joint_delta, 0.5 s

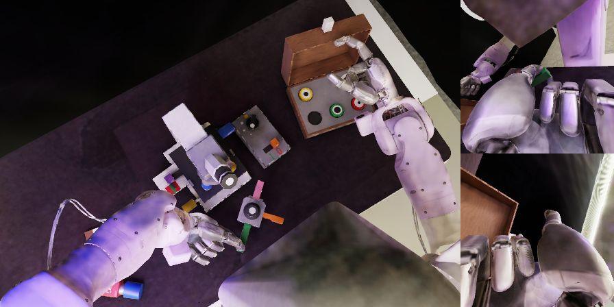R joints -13 -22 113 106 -82 3 4, 428 -353 193, 75 66 -2, -64 73 24, 78, tips -66 -49 200, -64 -139 200, -28 -76 100, -9 -79 93, 9 -87 83. L joints 103 -21 -55 94 10 35 -22, 198 41 85, -90 -44 -6, -1 15 -99, 20, tips -47 82 195, -47 111 195, -23 75 103, -3 77 97, 16 85 87. Camera 247 38 952, 17 -11 -98, -54 -84 0

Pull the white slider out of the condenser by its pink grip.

R500500500500500500500502t500499500i500501500 L512545477473471551522485t500500500i500500500
